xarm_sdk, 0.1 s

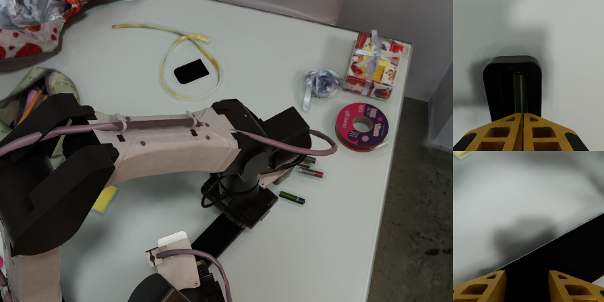R 136 19 26, 60 43 -68, 61 -79 4, 31. L 256 -43 42, 2 -2 -100, -42 -91 1, 0. Camera -76 -125 841, 47 15 -87, 30 -96 0
right.set_servo_cartesian([136.4, 18.5, 26.3, 177.0, -47.4, 39.6])
right.set_gripper_position(277)
left.set_servo_cartesian([255.7, -43.4, 42.3, 179.6, -1.7, -25.0])
left.set_gripper_position(0)

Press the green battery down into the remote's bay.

right.set_servo_cartesian([133.8, 17.7, 22.6, 177.3, -45.7, 40.0])
right.set_gripper_position(274)
left.set_servo_cartesian([255.6, -39.3, 30.3, 181.2, -0.1, -25.0])
